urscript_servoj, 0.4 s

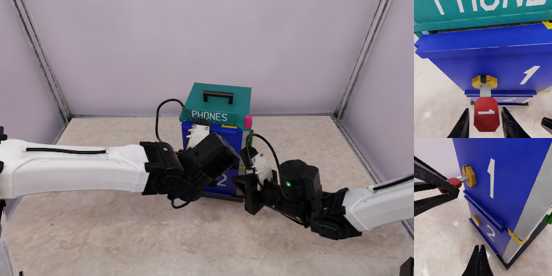R joints 56 87 32 37 11 6, 266 -67 148, 68 66 -31, 69 -73 -5, 0. L joints -68 105 83 -30 -50 -39, 291 27 199, 86 -8 -51, -14 -99 -8, 40. Camera -174 19 664, 76 -2 -65, -2 -100 0
servoj([0.9782, 1.5193, 0.5626, 0.6441, 0.1959, 0.0998]) # right
rq_move(255) # right
servoj([-1.1817, 1.8409, 1.4549, -0.5162, -0.8707, -0.6815]) # left
rq_move(147) # left

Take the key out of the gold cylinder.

servoj([0.9788, 1.5228, 0.5606, 0.6535, 0.1981, 0.0953]) # right
servoj([-1.1817, 1.8322, 1.4502, -0.5000, -0.8687, -0.6762]) # left
